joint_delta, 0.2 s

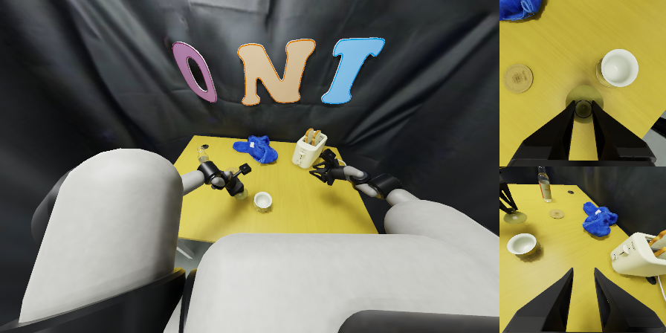R joints 22 65 15 -129 28 17 -34, 504 -233 206, 62 58 -53, 76 -62 21, 33. L joints -19 53 -43 -119 26 49 -17, 460 108 117, 29 -41 -87, -82 -57 -1, 27. Torso joints 700. Base. Camera 62 61 679, 70 0 -72, 1 -100 0

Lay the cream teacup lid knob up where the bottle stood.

R487508473512462458477501 L516531529499528487510473
